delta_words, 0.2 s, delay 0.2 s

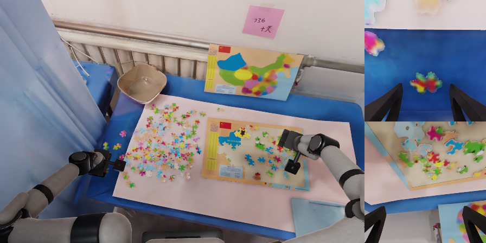R 438 944 424, 18 90 39, -91 0 42, 89. L -331 1082 372, 0 100 1, -19 1 -98, 54. Camera 1101, 0 87 49, 100 0 0

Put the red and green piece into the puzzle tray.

R right 0 open 1 L right 1 down 10 near 2 tipaway 0 close 1
